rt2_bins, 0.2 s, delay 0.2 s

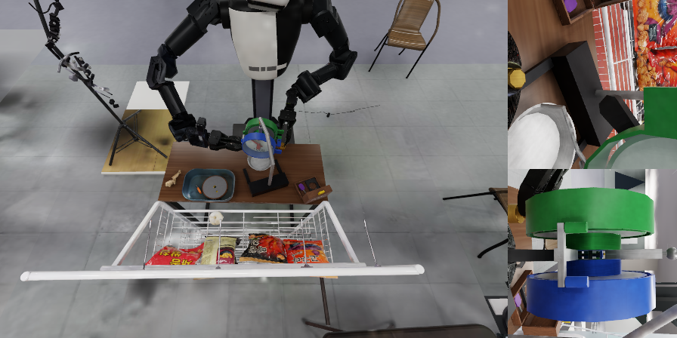R 427 -105 174, 19 98 -5, 98 -19 1, 11. L 384 87 113, 84 -20 -51, -24 -97 0, 18. Camera 955 -73 953, -46 1 -89, 3 100 0

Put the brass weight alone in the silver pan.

0 128 128 128 128 128 128 255 137 106 127 129 128 107 255
